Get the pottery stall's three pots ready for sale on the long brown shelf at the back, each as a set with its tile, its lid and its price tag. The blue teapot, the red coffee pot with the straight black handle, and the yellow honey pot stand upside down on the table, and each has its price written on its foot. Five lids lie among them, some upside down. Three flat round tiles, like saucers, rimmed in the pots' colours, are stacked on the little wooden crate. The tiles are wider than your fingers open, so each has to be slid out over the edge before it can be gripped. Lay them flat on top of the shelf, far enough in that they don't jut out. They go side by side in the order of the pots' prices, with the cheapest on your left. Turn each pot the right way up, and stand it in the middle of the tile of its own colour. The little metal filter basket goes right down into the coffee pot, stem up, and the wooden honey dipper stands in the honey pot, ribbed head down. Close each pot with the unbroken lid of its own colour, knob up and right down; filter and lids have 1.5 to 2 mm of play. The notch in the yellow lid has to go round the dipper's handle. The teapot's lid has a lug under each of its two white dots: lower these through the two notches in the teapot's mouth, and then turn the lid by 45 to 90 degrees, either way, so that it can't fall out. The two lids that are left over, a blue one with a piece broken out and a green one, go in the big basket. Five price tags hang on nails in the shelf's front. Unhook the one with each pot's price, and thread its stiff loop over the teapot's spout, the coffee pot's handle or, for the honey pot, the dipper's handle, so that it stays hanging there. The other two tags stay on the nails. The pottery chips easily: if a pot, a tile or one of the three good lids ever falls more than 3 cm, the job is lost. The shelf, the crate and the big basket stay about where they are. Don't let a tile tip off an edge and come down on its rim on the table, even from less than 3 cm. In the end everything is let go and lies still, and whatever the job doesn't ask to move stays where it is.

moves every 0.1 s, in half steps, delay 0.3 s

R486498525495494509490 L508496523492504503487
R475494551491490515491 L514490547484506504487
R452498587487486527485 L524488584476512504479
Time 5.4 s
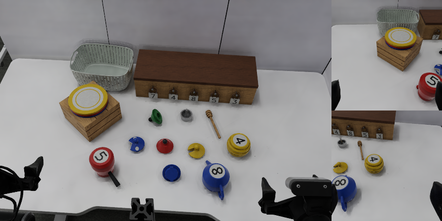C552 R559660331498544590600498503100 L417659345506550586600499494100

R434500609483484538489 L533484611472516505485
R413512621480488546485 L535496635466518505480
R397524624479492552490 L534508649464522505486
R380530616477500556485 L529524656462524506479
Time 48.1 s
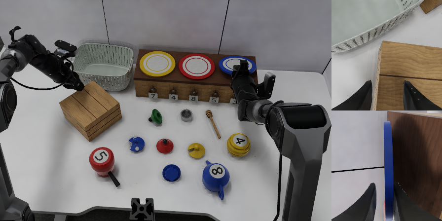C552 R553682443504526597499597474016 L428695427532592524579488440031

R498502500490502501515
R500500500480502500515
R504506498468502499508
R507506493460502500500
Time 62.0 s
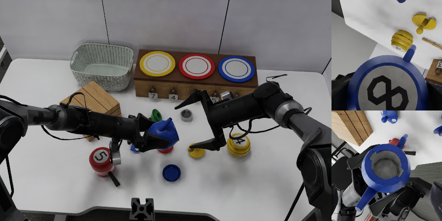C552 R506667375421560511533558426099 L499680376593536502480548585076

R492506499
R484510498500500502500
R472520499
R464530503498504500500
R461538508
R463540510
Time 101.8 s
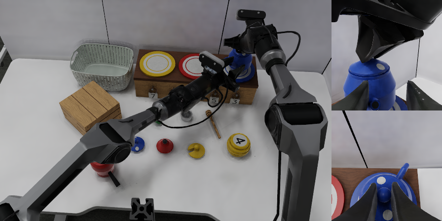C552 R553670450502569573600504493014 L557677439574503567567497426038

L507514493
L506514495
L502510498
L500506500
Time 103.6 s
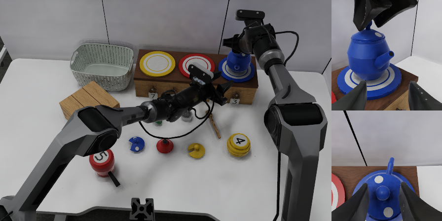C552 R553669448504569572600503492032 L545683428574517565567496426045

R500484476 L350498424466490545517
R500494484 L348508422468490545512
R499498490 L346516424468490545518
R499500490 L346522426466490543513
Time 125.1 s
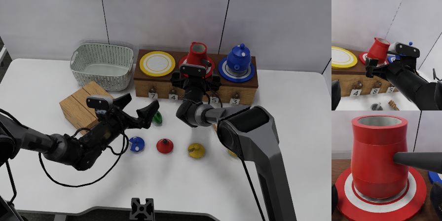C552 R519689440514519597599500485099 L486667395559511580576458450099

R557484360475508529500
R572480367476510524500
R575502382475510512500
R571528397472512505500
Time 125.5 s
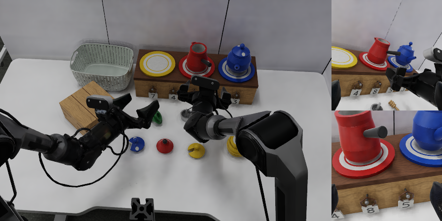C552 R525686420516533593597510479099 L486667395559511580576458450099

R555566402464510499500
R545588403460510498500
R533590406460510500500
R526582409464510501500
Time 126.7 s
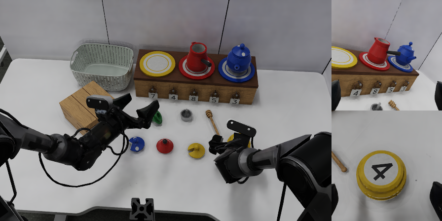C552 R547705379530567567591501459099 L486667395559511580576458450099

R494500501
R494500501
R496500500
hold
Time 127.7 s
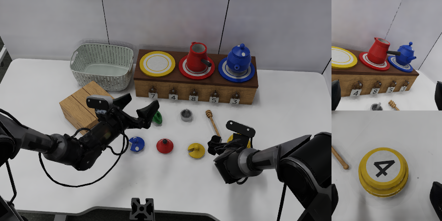C552 R546705379528568568592502460099 L486667395559511580576458450099

R511532531
R508524523
R508520519
R508518517
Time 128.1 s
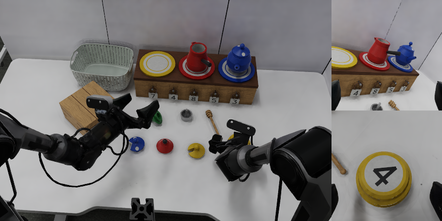C552 R547708382528568568592501460099 L486667395559511580576458450099

R508518517
R508518517
R507514515
R507514513
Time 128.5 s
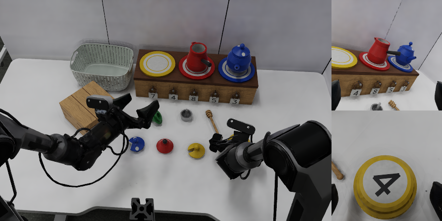C552 R548711385528568568592502461099 L486667395559511580576458450099

R507516513
R507514511
R505510508
R505506506
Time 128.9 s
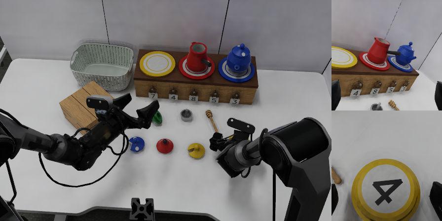C552 R549713387528568568592502461099 L486667395559511580576458450099

R504506504
R504506504
R504506504
R504504504
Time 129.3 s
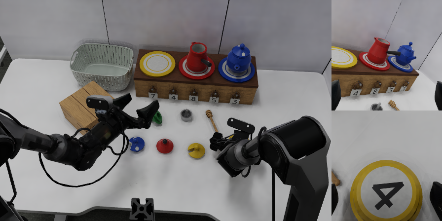C552 R549714388528568568592502461099 L486667395559511580576458450099

hold
hold
hold
hold
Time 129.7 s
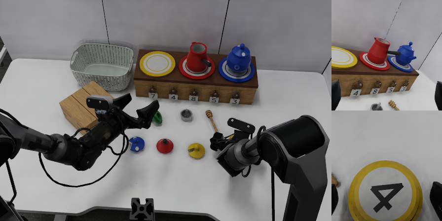C552 R549714388528568567592502460099 L486667395559511580576458450099

R500500500502500500460
R500498500502500500460
R500498500500500500460
R502498498500500500460
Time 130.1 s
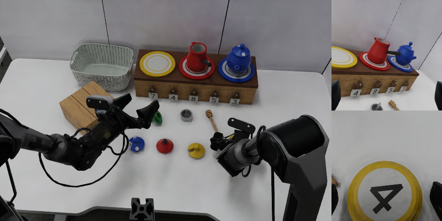C552 R549714388528568568592502460085 L486667395559511580576458450099

R500498500500500500460
R502500498500500500460
R502500498
R500498500
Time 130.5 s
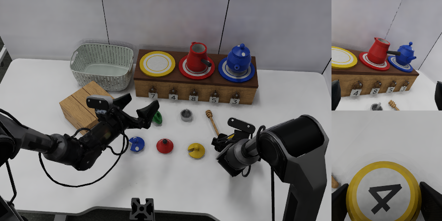C552 R549714388528568568592502460072 L486667395559511580576458450099

R502478498500500502490
R502456498502500504490
R494442497504502518490
R485438495505504532490
R467444495503506552490
R451450493502506566490
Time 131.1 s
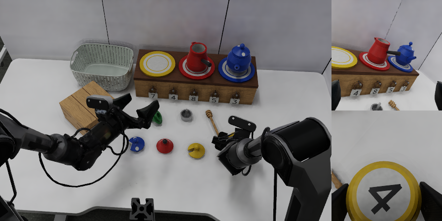C552 R549709388526568568591505460072 L486667395559511580576458450099

R435452492499508574490
R423450491498508581490
R415446490494508583490
R409438491492508585490
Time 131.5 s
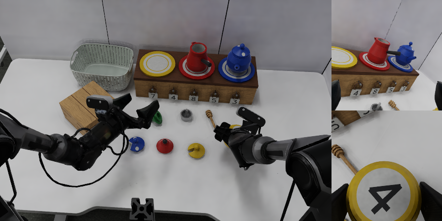C552 R544701388509572569585530457072 L486667395559511580576458450099

R407430489488506584490
R406426485482506584490
R408422481476506583490
R409420476471502579490
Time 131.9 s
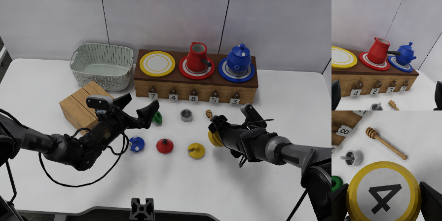C552 R531692386481573566562561450072 L486667395559511580576458450099

R413416472469500577490
R417412472465498578490
R423406473463498576490 L495482486493496487500
R425398477461498576490 L487462473487494471500
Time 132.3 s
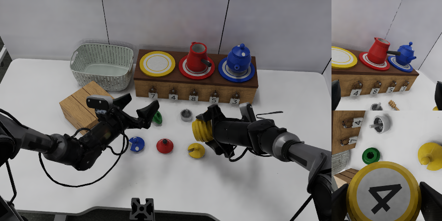C552 R519681384453567557528573438072 L486667395559511580576458450099

R436402484464498570490 L478450440476496456500
R443406491466498566490 L472446414467498447500
R458424500473498553490 L498468398457510450500
R468438503480498542490 L524488393453520452500
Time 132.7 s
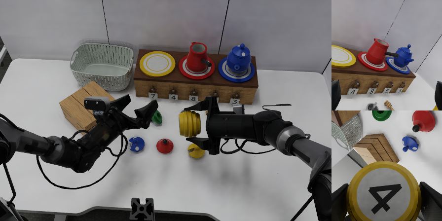C552 R508668380429554545500564423072 L485664392559510580573450453099

R480458502491498527490 L560500416458520456500
R488470501496498516490 L584500438462518459500
R492476501499498510490 L577494467473510466500
R492480501499498510490 L563486484481504470500
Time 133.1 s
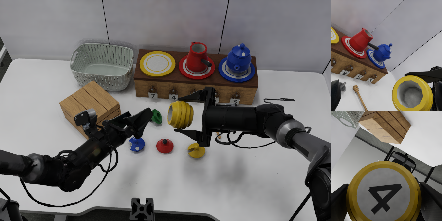C552 R503659381417541539485550415072 L486659375566510574553423464099

R492480499501498508490 L537484492490500481500
R494482499501498508490 L518486496497500488500
R494484501501498506490 L506486499501498494500
R496488500 L504488502
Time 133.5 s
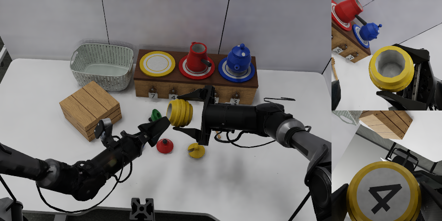C552 R503658381416539538484548414072 L498660369572511568538411475099

R498492500 L504488502
L504488500
L504488500
L502492500
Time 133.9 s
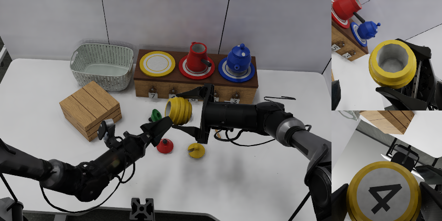C552 R502656381415537537483548414072 L499659368572510568536410476099

hold
hold
hold
hold
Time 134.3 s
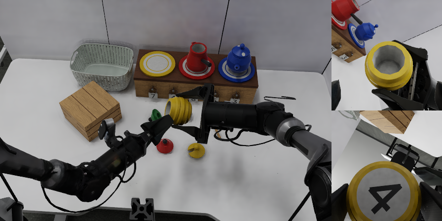C552 R502656381415537537483548414072 L500658369572509569534409476099

L507500509500502498500
L514498519
L525498530
L531498535500504498500
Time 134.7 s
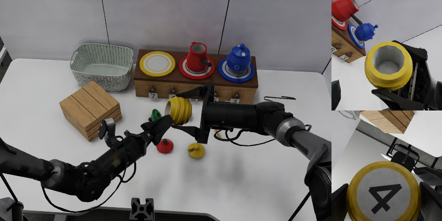C552 R502656381415537537483548414072 L500658368572509569534409476099

L525504528
L524508522
L522508520
L522508520
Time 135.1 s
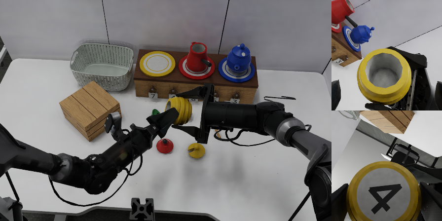C552 R502656381415537537483548414072 L504656373572506569532409474099

L515508515
L511510513
L511508513
L513508513
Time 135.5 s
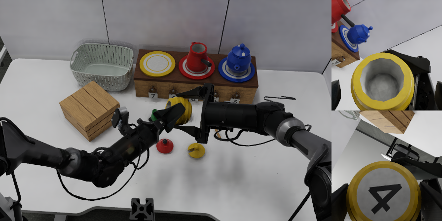C552 R502656381415537537483548414072 L507656376573506568532409474099

L511508511
L509508511
L509508511
L507508507
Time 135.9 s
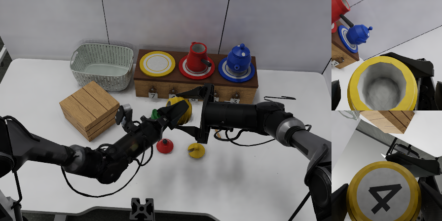C552 R502656381415537537483548414072 L510656378573506568532409474099

L504508504
L502510502
L500510502
L500508502496500500460
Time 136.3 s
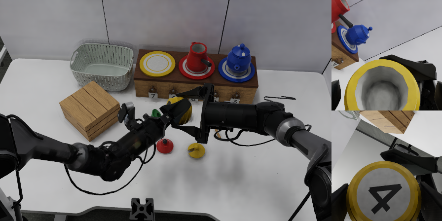C552 R502656381415537537483548414072 L510656380573506568532409474099

L500508502496500500460
L500506502498500500460
L500500500498500500460
L500500500498500500460
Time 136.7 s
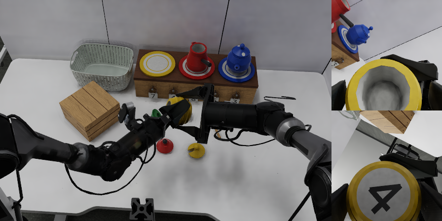C552 R502656381415537537483548414072 L510657380573507568533409475072

L500502500500500500460
hold
hold
hold
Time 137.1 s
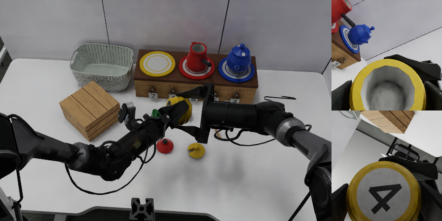C552 R502656381415537537483548414072 L510657380573507568533409475072

hold
R500502500500500500529
R500502500500500500529
R500502500500500500524
R500502500500500500506 L500494500
R523494492 L498490500
R547484484 L498490500
